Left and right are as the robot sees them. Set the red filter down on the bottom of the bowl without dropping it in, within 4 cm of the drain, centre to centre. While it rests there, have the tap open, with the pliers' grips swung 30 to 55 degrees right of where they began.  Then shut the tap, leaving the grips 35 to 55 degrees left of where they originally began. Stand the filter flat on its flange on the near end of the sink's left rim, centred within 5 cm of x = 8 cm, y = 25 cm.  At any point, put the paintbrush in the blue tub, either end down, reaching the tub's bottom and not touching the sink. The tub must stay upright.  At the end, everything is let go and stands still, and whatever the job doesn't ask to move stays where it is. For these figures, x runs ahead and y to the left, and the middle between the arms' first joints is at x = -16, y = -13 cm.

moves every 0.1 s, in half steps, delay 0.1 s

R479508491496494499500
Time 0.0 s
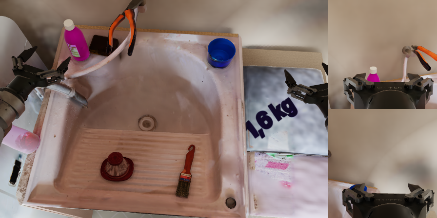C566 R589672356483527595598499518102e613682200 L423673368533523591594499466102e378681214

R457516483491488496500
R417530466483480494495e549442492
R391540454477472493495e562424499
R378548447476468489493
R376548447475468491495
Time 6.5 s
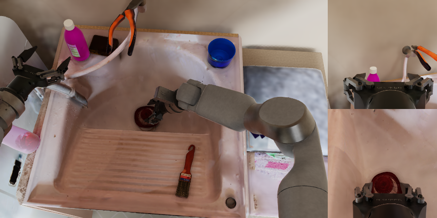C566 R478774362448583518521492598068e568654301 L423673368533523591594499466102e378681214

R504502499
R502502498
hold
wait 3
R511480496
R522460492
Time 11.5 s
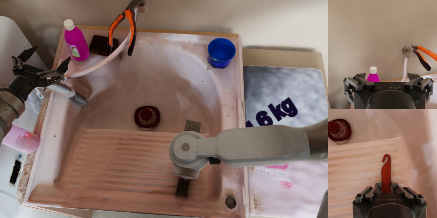C566 R517744304509599512597494478023e598640292 L423673368533523591594499466102e378681214

hold
R501478504
R500454508
R503414533509494504490
R506390550515488507490
R511394572525480509490
R514410587532474513490
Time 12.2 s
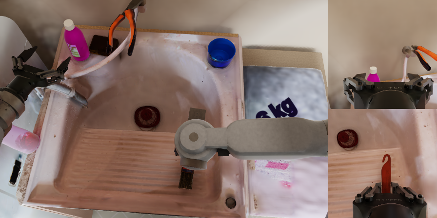C566 R517727311505598518599498485023e603632290 L423673368533523591594499466102e378681214

R520422586532472513490
R520424586534474513490
R520428586534474515490
R521432584532472515490
R524440589532474513490
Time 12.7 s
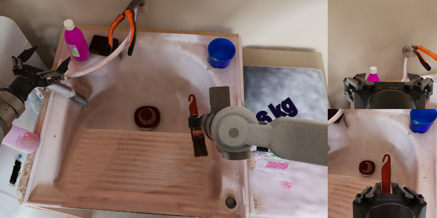C566 R520707333483588545598511514023e619623275 L423673368533523591594499466102e378681214

R525444593532476513490e545512432
R528452596530476513490e538518439
R530458598530476513490
R533468603532476513490
R533472605532476513490
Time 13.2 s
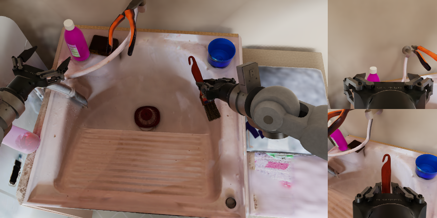C566 R523693357459567561589515544023e628625262 L423673368533523591594499466102e378681214

R536482608530476513490
R538488610530476513490
R537494614530476513490
R535494616530476513490e467546550
R536496616530476511490e454554560
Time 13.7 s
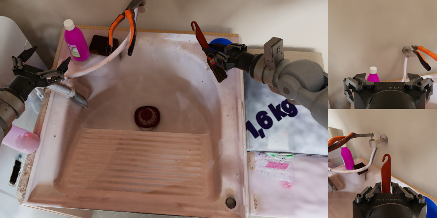C566 R528687383434541563571508570023e626629265 L423673368533523591594499466102e378681214

R535492616530478513490
R532496591523486509490
R528500567515492505490
R517500534508496502490
R509498516
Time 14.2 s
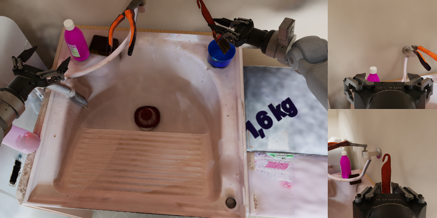C566 R533686403421523557558499581023e614639279 L423673368533523591594499466102e378681214

R503496503
R500496502
R500496502
hold
hold
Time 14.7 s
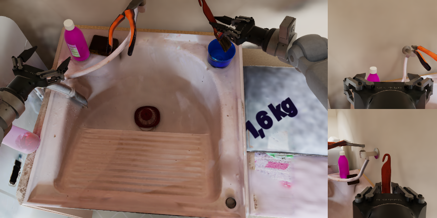C566 R534686404421523557558498581023e613640280 L423673368533523591594499466102e378681214

hold
R500524500
R500550500
R500584498
R502598498
R504584499
R504562499
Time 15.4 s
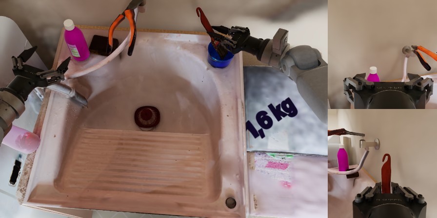C566 R533700405421522557558498581023e609646282 L423673368533523591594499466102e378681214

R504528501498500500521
R500512498498500500521
R502504500500500500518e501510494
R500504498500500500506e501510494
R502504500
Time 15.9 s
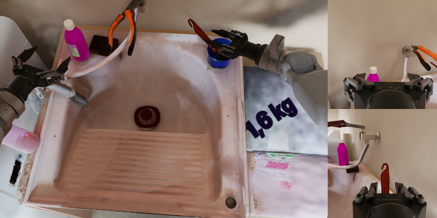C566 R534705405421522557558498582043e606650283 L423673368533523591594499466102e378681214

R500504498
hold
hold
hold
hold
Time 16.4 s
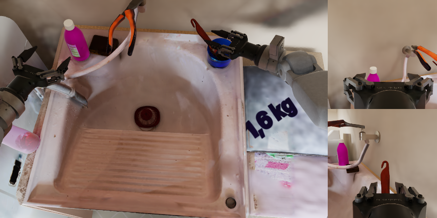C566 R534705404421523557558498582044e606650283 L423673368533523591594499466102e378681214

hold
hold
R517494489 L522494491493498503500
R534484477 L545488481487498505500
R562470458 L595468469480498508500e423412555
R577456445 L619464460473496511500e386342602
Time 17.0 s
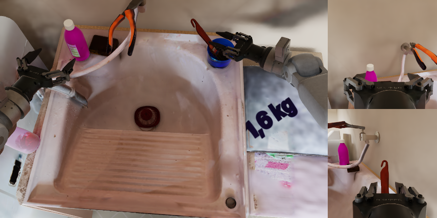C566 R539704401421523557558498581044e610649279 L428672366530531590595498469102e376679220

R567462453 L646472460468498516500e417350668
R544472466 L654480468466496517500e481398723
R514484483 L636498496472496518500e525428726
R503492495 L626514521473498519500e567464723
R496496499 L596536549480498516500e567482672
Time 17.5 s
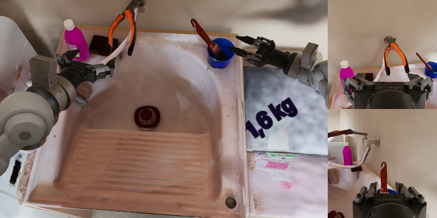C566 R551698392421523557558498581044e620644270 L457668362525551582596497473102e365658252

R498496500 L563546571491500512500e554490610
R500496502 L523546564
R500496502 L505542552
L504522528e504492511
L500510508e495484505
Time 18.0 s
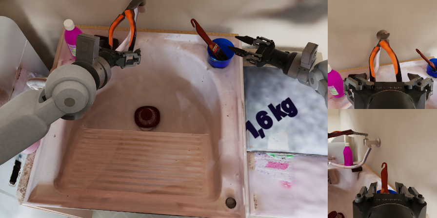C566 R551697392421523557558498581044e620644270 L469677375521557579596501473102e376658274

hold
hold
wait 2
L517500497500496500500
L536500493500490500500
L564502489500488498500
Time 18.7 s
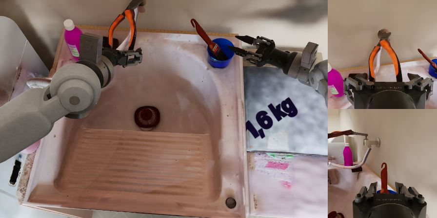C566 R551697392421523557558498581044e620644270 L470678376518558580597501477102e379657278

L575500492500486498500e570498574
L582500499500484500500e580484583
L574498510500482502500
L574502516500482500500
L571500523500482500500e562344591
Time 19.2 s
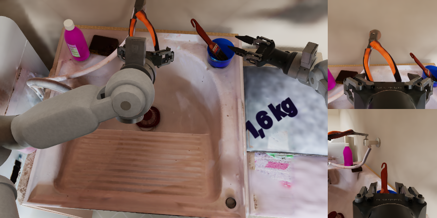C566 R551697392421523557558498581044e620644270 L489678375507558581600500492102e398656295

L547494528501486504500
L535494528503488505500
L517502516502492502500e532450521
L505498507
hold
